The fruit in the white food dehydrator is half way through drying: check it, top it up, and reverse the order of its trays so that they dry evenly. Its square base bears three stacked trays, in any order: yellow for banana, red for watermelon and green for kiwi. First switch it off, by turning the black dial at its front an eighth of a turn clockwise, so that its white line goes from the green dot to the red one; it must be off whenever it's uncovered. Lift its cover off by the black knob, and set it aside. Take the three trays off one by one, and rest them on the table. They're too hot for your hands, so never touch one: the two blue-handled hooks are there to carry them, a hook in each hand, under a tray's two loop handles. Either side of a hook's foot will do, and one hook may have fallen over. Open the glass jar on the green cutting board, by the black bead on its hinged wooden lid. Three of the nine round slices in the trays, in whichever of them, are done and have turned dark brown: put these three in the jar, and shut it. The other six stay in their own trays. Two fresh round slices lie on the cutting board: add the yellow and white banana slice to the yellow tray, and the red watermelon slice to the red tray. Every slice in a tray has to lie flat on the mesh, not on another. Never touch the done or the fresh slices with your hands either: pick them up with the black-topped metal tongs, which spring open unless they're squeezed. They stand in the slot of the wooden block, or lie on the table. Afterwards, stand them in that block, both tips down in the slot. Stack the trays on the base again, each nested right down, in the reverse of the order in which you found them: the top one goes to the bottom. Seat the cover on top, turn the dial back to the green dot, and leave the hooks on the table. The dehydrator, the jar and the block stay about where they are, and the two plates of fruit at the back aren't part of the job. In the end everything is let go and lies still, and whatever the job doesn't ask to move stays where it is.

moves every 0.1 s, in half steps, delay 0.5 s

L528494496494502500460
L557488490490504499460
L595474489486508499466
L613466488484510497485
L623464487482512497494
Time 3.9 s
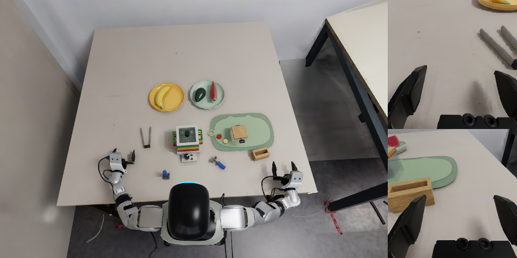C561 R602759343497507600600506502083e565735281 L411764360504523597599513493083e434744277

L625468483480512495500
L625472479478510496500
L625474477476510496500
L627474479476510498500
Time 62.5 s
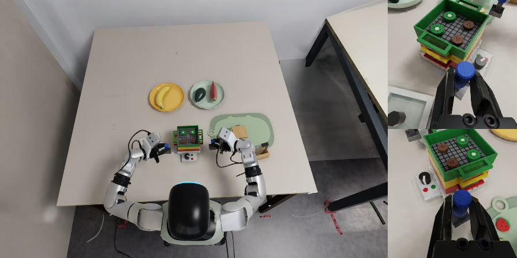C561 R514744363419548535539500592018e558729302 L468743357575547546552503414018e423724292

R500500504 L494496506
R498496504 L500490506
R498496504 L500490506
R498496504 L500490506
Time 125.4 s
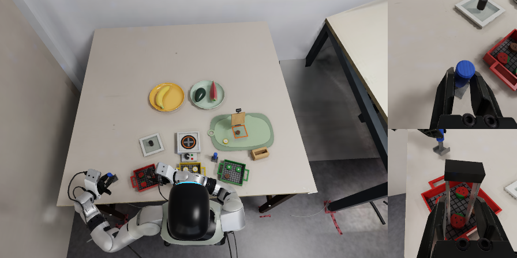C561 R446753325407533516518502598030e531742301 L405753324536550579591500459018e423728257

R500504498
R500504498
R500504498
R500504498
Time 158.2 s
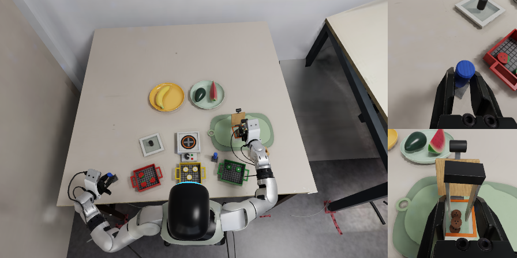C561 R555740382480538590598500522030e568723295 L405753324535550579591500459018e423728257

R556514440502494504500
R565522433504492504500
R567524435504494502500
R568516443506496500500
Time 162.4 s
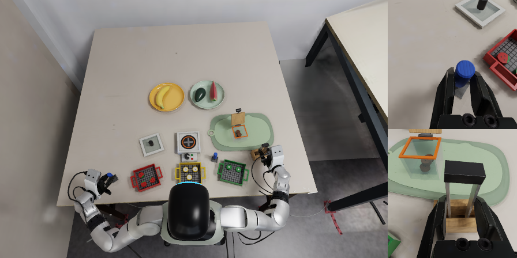C561 R579755358474538589596501527030e572725276 L405753324535550579591500459018e423728257

R500504498
R500504498
R500504498
R500504498
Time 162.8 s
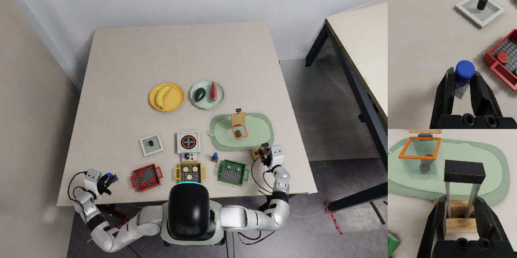C561 R579755358474538589596501527030e572725276 L405753324535550579591500459018e423728257

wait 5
R500502498500500502528
R500502498500500502528
R506500502502502500517
R501474512512498497500
R501474512510498497500
R501482508506498500500
R500486506
R502492504
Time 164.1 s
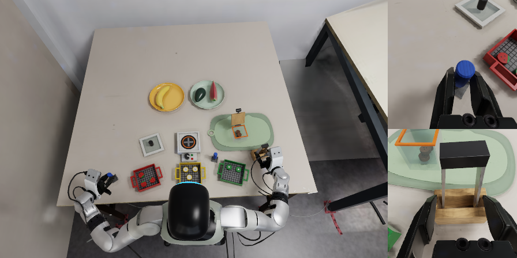C561 R579759356474542587596504526057e572726276 L405753324535550579591500459018e423728257

hold
hold
hold
R506488475
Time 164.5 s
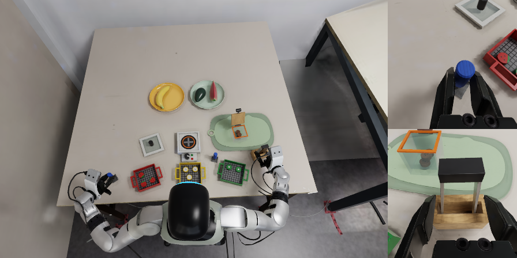C561 R578757358474539588596503527058e572726276 L405753324535550579591500459018e423728257

R512478449
R510454449502500502484
R504430470506500504484
R497406492506500504491
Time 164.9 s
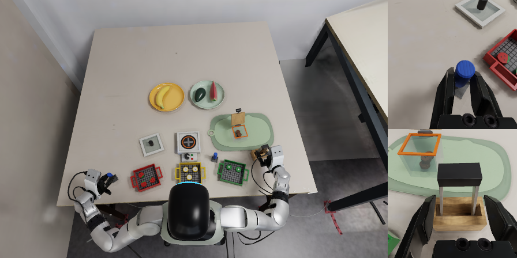C561 R579756358474539588596502527058e572725275 L405753324535550579591500459018e423728257

R492392505
R473400538504502504500
R456422563504504506500
R442462586502506506500
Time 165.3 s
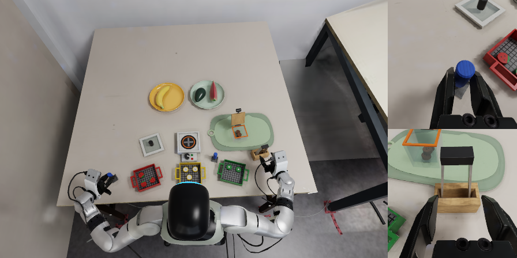C561 R581753350475541588596501527048e574721269 L405753324535550579591500459018e423728257

R435500593496506504500
R431528597492506503500
R435540597490508501500
R437544597490508497500
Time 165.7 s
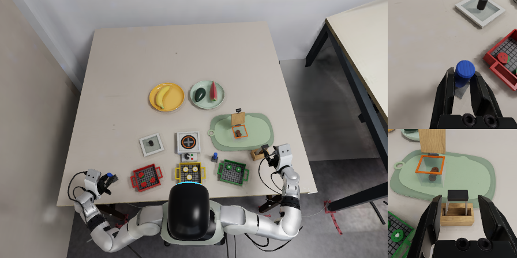C561 R579735354475537589596499528043e576713269 L405753324535550579591500459018e423728257

R437536599492508497500
R446532588492506497500
R457524575494506494500
R477524542494504494500
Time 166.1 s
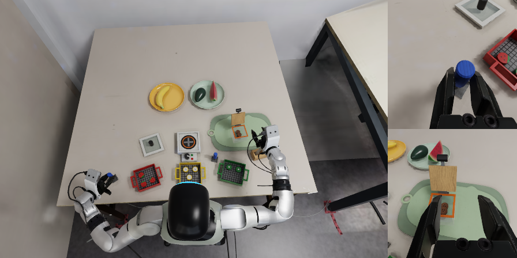C561 R566728372475531592597501526043e574715284 L405753324535550579591500459018e423728257

R489518517
R496508502
R490502503
R488502503
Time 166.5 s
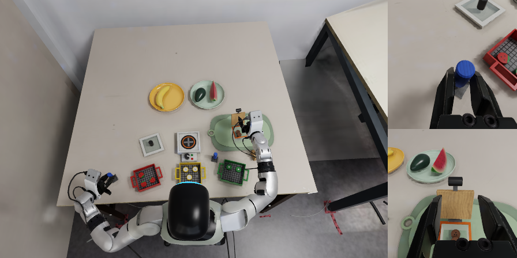C561 R554730390478532592597502523043e566718301 L405753324535550579591500459018e423728257

R488502503
R490500503
R492498501
R496498500
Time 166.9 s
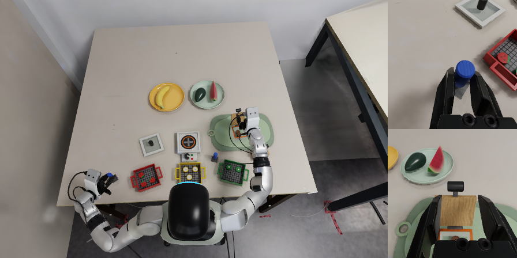C561 R554732393480534592598501521043e562718305 L405753324535550579591500459018e423728257

R496498500
hold
hold
R495510518
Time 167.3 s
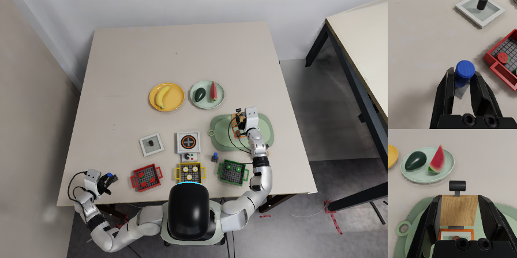C561 R553733393480534592598500521043e562718305 L405753324535550579591500459018e423728257

R493520539500502502500
R499526546
R505530544
R512520525500504496472
R513518509498504496472
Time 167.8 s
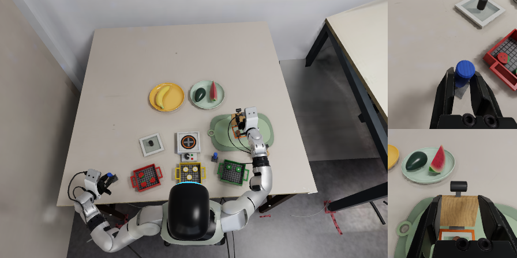C561 R552733394479534592598501522043e561718306 L405753324535550579591500459018e423728257

R512510497500502496484
R506506498498500496492
R504506498498500496492
R504508498498502498492
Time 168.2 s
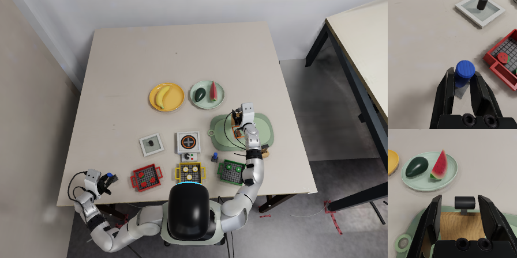C561 R549735401479533592598502521037e554717313 L405753324535550579591500459018e423728257

R506506498
R504506498
R504506498
R502506498
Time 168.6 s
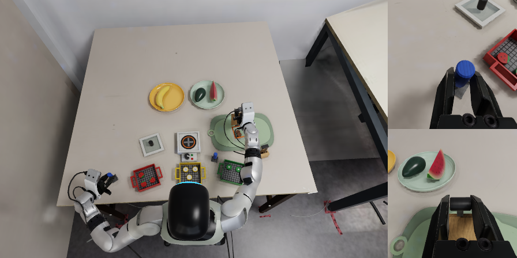C561 R550736402480533592598502521024e553716314 L405753324535550579591500459018e423728257

R506500477496500498490
R511494455494500498490
R512494441492500499490
R502496440490498501490
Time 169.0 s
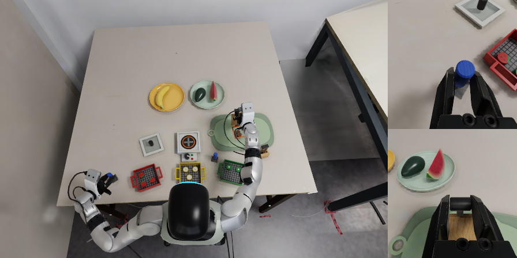C561 R550736402480533592598501520024e553716313 L405753324535550579591500459018e423728257

R502506440490498503490
R502518438488498503490
R502528440488500503490
R502536442488500501490
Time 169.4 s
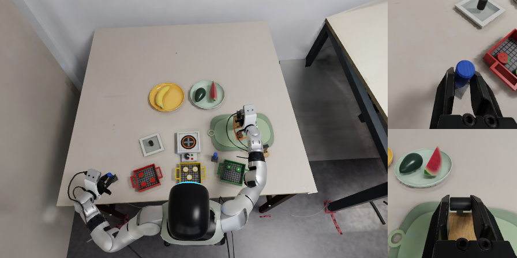C561 R553735397482534592598499520024e558718309 L405753324535550579591500459018e423728257

R504544446488500501490
R501516458498498504490
R502508468504498504490
R502520472502500504490
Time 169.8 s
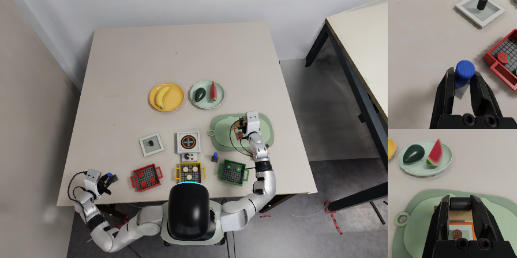C561 R555734387482537591598498520024e566720300 L405753324535550579591500459018e423728257

R503524480502500504490
R505526486
R503530492502500502490
R504534496
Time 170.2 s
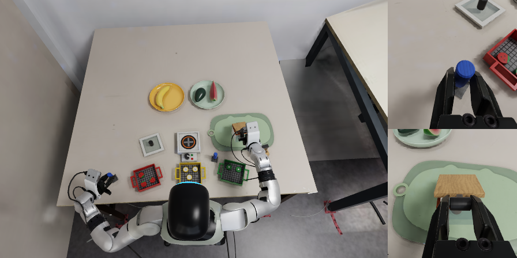C561 R556746376483548586598499520024e569723292 L405753324535550579591500459018e423728257

R502520500
R502504502
R502504500
R504504500
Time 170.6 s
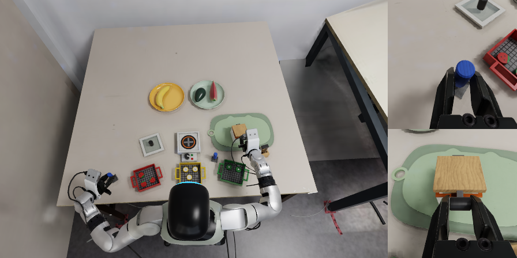C561 R557753371482550585598500520024e570725288 L405753324535550579591500459018e423728257

R502504500
R502504498
R502504498
R502504498
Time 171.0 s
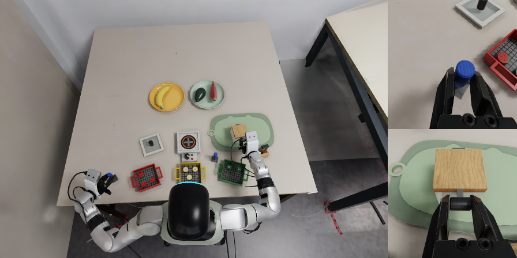C561 R557756371482549585598500521024e569727287 L405753324535550579591500459018e423728257

R502504498
R502502498
R502502498
hold
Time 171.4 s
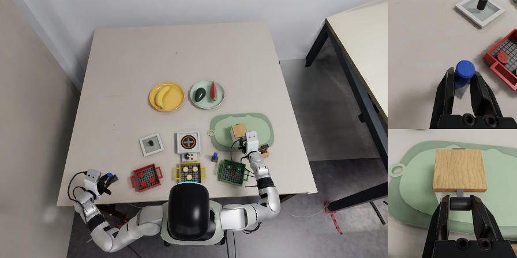C561 R557756371482548586598500521024e569727287 L405753324535550579591500459018e423728257

hold
R502502498498500500519
R502502500498500500519
R500492504502500500514
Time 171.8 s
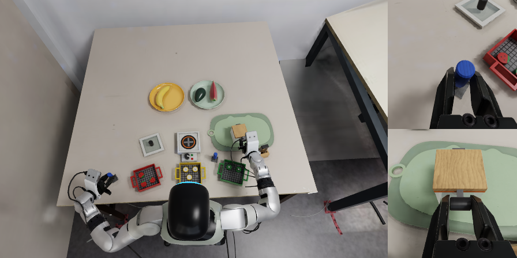C561 R557756371482548586598501520024e569727287 L405753324535550579591500459018e423728257

R497482510508500499500
R495484508506500500500
R496486506
R498494504
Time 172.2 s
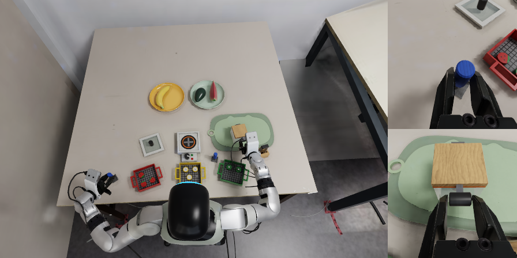C561 R557758370482551584598501520034e569727287 L405753324535550579591500459018e423728257

R500498502
R500500500
R505490480
R505480460
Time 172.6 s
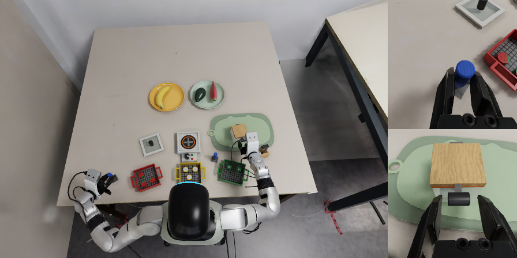C561 R557757371483550585598500520042e569727287 L405753324535550579591500459018e423728257

R496476446500490500500
R480474449502482502500
R458478443504470502500
R443484436504460502500
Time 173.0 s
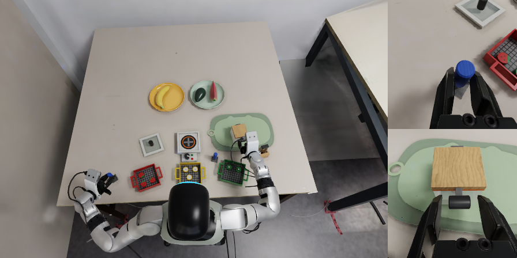C561 R557757371483550585598500520042e569727286 L405753324535550579591500459018e423728257

R425486439504452502500
R418488446504450500500
R407490461504450500500
R402498469502450500500
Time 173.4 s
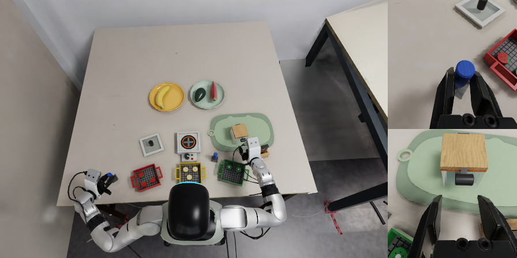C561 R556755361478552583597500526042e573723279 L405753324535550579591500459018e423728257

R410506478500456498500
R422512480496462498500
R457514485496478498500
R481514489496490498500
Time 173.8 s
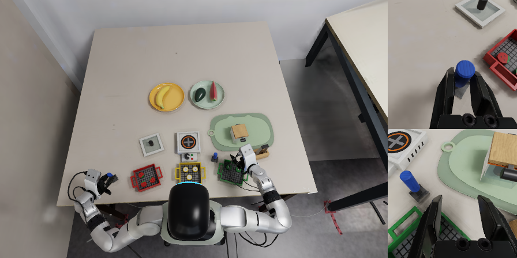C561 R543753351455550574586501551042e574720274 L405753324535550579591500459018e423728257

R498512494
R500508496
R500506498
R500504498
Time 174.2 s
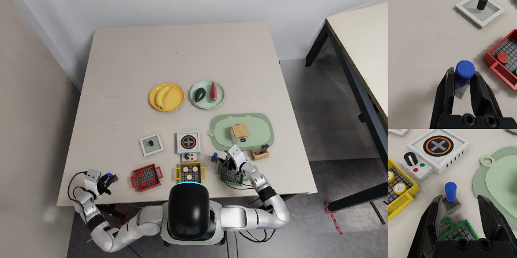C561 R528751349438548561570500571042e574721278 L405753324535550579591500459018e423728257

R500504498
hold
hold
hold
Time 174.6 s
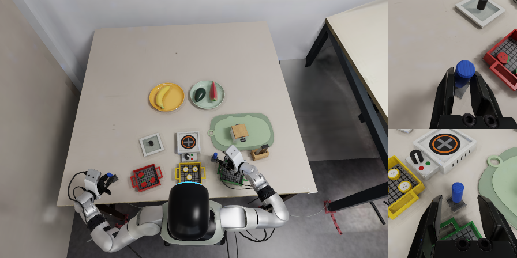C561 R526752348436549559568500573042e573722279 L405753324535550579591500459018e423728257

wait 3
R493516509 L532494504500508500490
R483534517 L563490507500514500490
R480542524 L603484513500522498490
R480542524500498498500 L621482513500524498490
R480534524 L635480514500528498490
R478528524 L637480512500528498490
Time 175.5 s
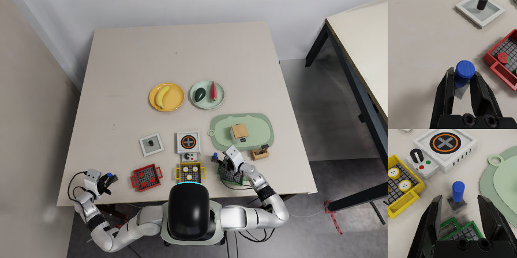C561 R526753348436550559568501573042e573723279 L406753325536550579591500459018e423728257

R487516515 L637482510498528498490
R494508506 L637484510498528496490
R500500504502500500460 L635484512498528498490
R498496504502500500460 L637484512498530498490
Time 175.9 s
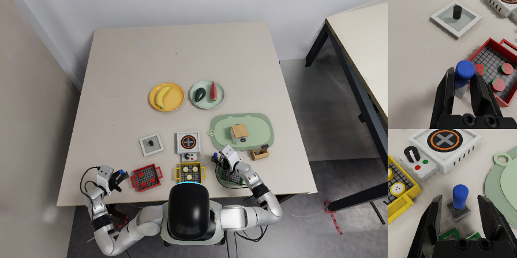C561 R522759351436550558568501573042e570728282 L422749327545549575585501448018e424728254

R498494502502500502472 L639494508496530498490
R498494502502498500484 L637502506494528498490
R498494502502498500484 L637514504494528498490
R498496502502500500484 L637522502492530499490
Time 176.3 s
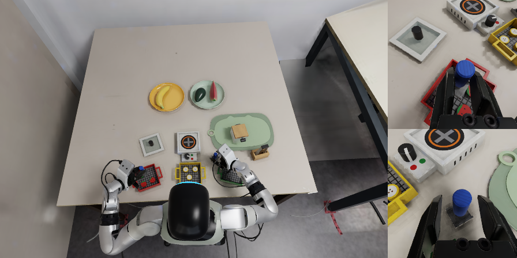C561 R520763353436551558568502574036e568730285 L444746330556549566576501435018e424729256

R500476502 L637526502492530499490
R500456502 L637528502492530501490
R505438508 L633534502492528503490
R507430514 L631534507494528504490e569512589
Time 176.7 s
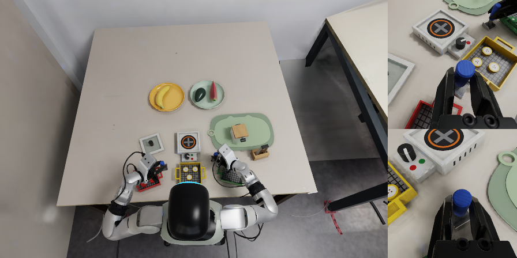C561 R520763353436550558568501574018e568730285 L468742334567548557564503423018e423732269

R525436508 L627532511498528506490e574504583
R540442499 L629526513500528504490
R563464477 L613524510500524504490
R575484460 L595518509502520504490
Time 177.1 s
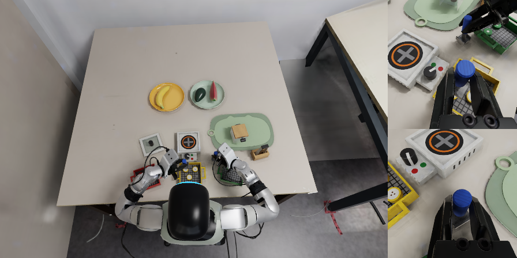C561 R520758354436551558567500574018e569728286 L492744336577547543549500413018e430737288

R586494448502502504490 L557510506504512504490
R591484449508502503490 L528502504504506502490
R597484451508504501490 L510494501506504500490
R599482453510502501490 L510488501506504500490
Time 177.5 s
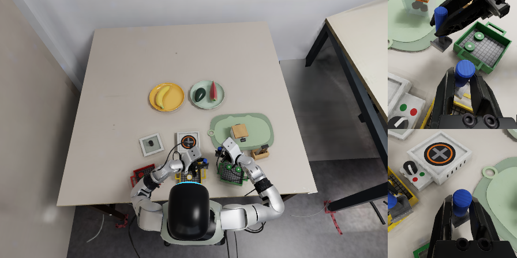C561 R525749354437551558568500574018e572722285 L514748338583548529534498406018e443739301

R601482455512502499490 L510488501506504500490
R605488452510502499490 L510490501506504500490
R593490457508502497490 L506492502
R581494462506504498490 L504494500
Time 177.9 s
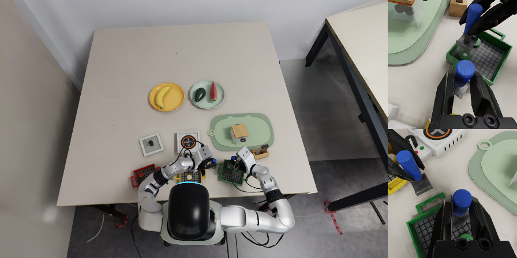C561 R540751342437553557568503573018e575716272 L522751339583550524529497404018e450738306

R551496478 L504494500
R527498490 L502496500
R512498497
R510500497
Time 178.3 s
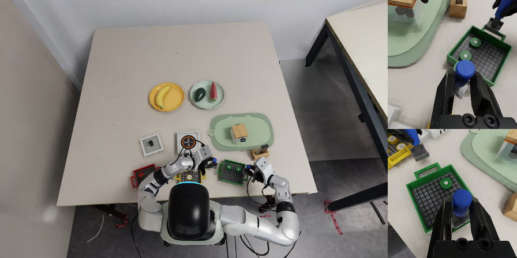C561 R557751333437551558569503573018e575713263 L523751339583550524528499404018e450738306

R508500497
R508500497
R506500500
R504500500
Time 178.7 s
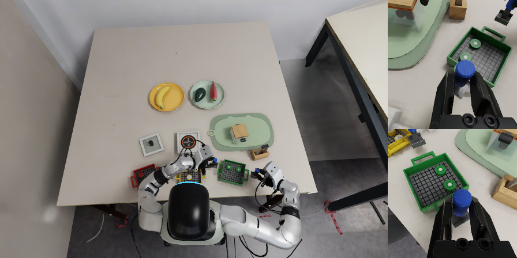C561 R564750329437550560569500572018e575713260 L523750339583550524528500404018e450737306

hold
hold
hold
R500516500 L496516498500502502490
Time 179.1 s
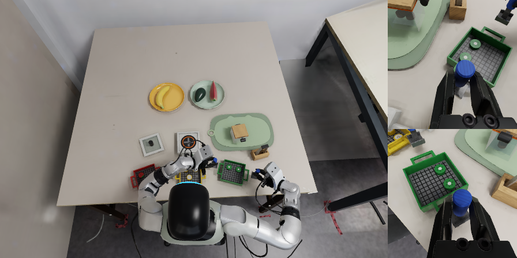C561 R564750329438550560569500572018e575713260 L523750339583550524528500404018e450737306

R498532502498500500490 L490532497500504502490
R498552500 L494548494
R500562496494500498490 L494564496
R492554495494500498490 L504554496
R482538497496498496490 L514538493
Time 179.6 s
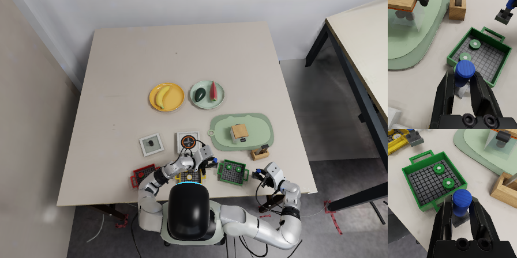C561 R565750329438550561570500571018e575714260 L523750339584549524527500404018e450738306

R470520502 L525522490
R458506507 L531514488
R468504504 L519512491
R482504499 L506512496
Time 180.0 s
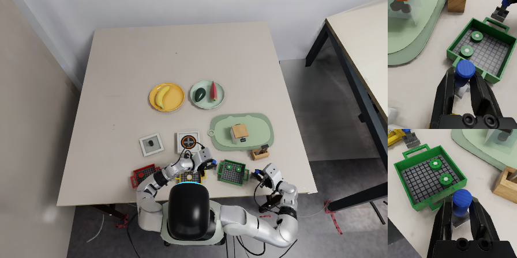C561 R565757330438549561571501571018e574718262 L523757339584550523525502403018e449739304

R494496496 L498502500
R496490496 L496494500
R496480498 L498486500
R498474502 L500478500
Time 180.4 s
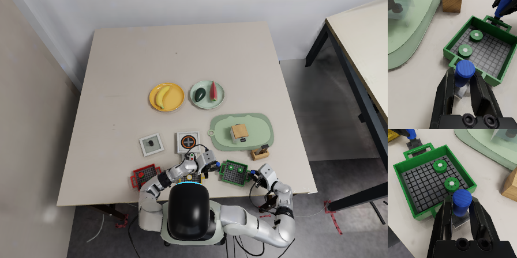C561 R561760331439550561571500571018e573720261 L527759337585549522524501403018e452740304

R498472502 L500474498
R498468502 L500470496
R496476502 L500478498
R496486504 L502488498
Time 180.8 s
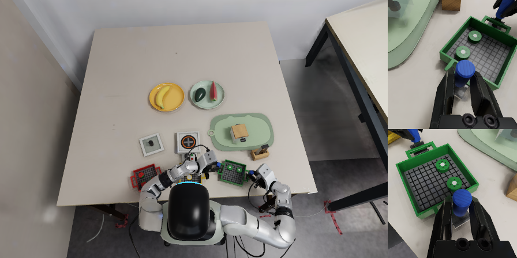C561 R559759330439551560570501571018e574718261 L528759337584550522525501403018e452740304

R496494504 L502496498
R498496502 L502496498
R498496502 L502496498
R498496502 L502496498
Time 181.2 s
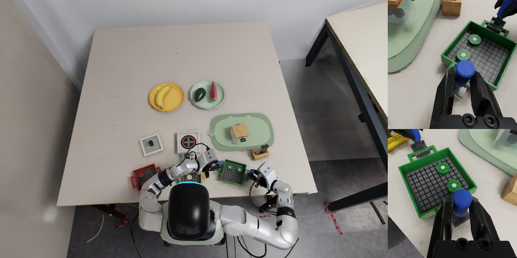C561 R560755330439552560570501571018e574716260 L527755337583551522525501403018e453739306

R498498502
hold
hold
hold
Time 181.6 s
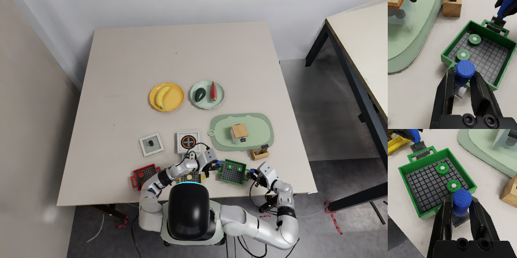C561 R559754330439551560570501571018e574715260 L527754337583551522525501403018e453739306

hold
R482490523500496500490 L481490519500498500490
R463478547500492500490 L463480539500494500490
R443470568498488502490 L442468560500490500490
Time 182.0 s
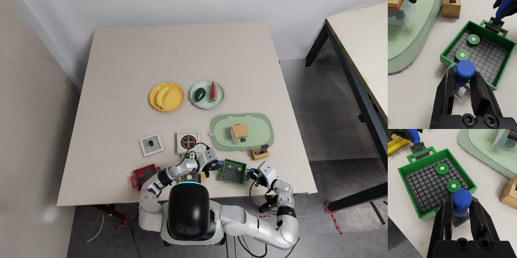C561 R559754330439551560570500571018e575715261 L527754337583550522525500403018e453739306

R435472573494488502490 L433464569498486500490
R431474575492488501490 L427462571498486500490
R429480573492488501490 L427462571498486498490
R425492570490488501490 L421468568498486498490
R421500570492486499490 L417470566498486496490
R412510562492486497490 L410480559500486496490
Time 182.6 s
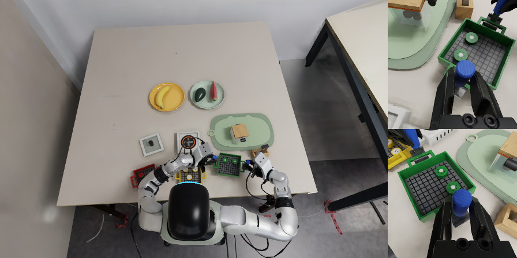C561 R552748341435549558566498575018e576715269 L521750344582550527530502405018e449736308

R408514561492486497490 L406484557502486496490
R404518557494486496490 L401494549502486496490
R400520555496484496490 L397502546502486496490
R401520549498484496490 L401506539502486496490
